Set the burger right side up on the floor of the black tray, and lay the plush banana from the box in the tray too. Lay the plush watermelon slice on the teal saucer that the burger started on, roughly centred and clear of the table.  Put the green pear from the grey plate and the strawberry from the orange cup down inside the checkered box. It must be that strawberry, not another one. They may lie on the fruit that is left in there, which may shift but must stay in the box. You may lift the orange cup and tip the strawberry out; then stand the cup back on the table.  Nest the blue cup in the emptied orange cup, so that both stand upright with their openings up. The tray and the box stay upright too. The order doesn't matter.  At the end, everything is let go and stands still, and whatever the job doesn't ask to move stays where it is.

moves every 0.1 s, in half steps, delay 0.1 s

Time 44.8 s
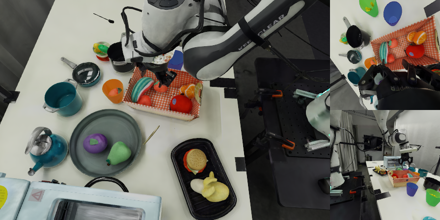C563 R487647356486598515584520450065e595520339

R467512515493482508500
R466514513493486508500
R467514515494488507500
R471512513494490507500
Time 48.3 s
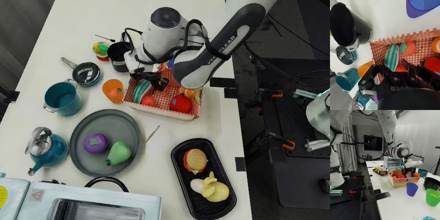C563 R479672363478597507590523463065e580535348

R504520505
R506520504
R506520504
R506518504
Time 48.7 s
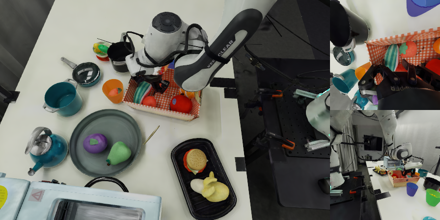C563 R480675362477597507590524463065e579536348

R506512504
R504508505
R504504505
R503502505
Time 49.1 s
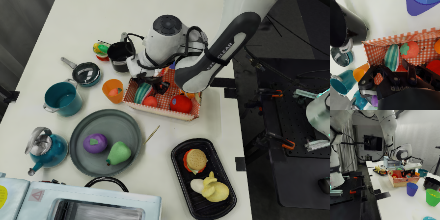C563 R480677362477597507590524463065e578537348

R502502504
hold
hold
hold
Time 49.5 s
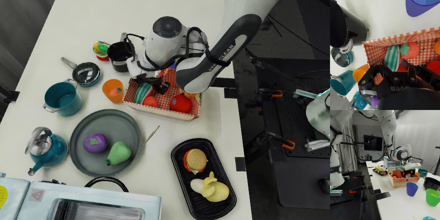C563 R480677363478597509590524463065e578537347

hold
hold
hold
hold
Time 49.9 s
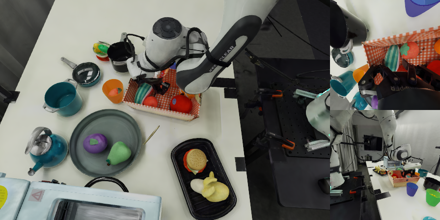C563 R480677363478597510589524463065e578537347

hold
R500500500498500501460
R500498500498500501460
R502498499497500499460
R503498501499500498460
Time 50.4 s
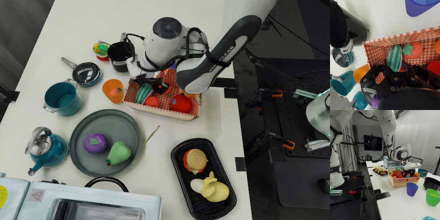C563 R480677363477597510589525463049e578537347

R503498501499500498460
R502498499499500498460
R502464499499500498460
R502430499
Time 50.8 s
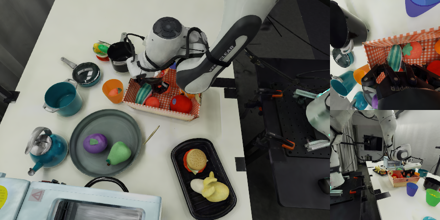C563 R480677363477597510589525462045e578537347

R505386502
R511350504
R530342528497504495490
R552352546494508492490
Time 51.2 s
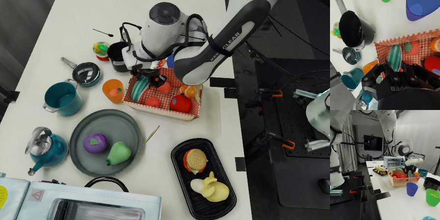C563 R478664365477597510589525461045e583532347

R570394565489514490490
R577434570485518487490
R578464570485522487490
R558482539489514490490
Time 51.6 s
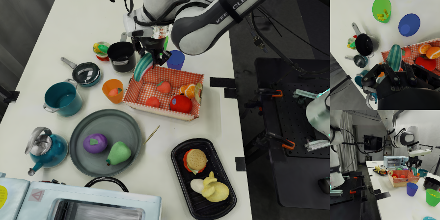C563 R484649376482598509585520452045e592523349

R553490537487514491490
R553494539486516489490
R557494553483520488490
R543490542488514492490
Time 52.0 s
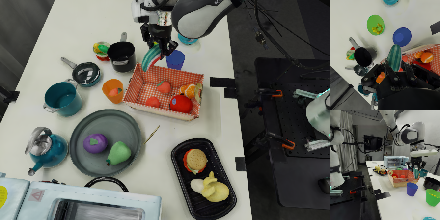C563 R491649385488599505580513442045e595522352

R541490547488514492490
R541492551487516491490
R546494562486520489490
R533494548488514492490
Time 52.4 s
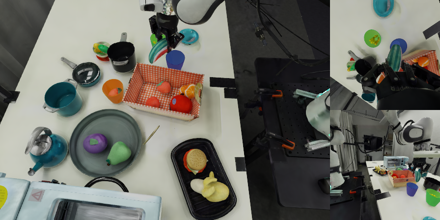C563 R498649394492600501574506433045e596522356

R532498551488514492490
R533504553485516491490
R536506565484520490490
R525506550486514493490
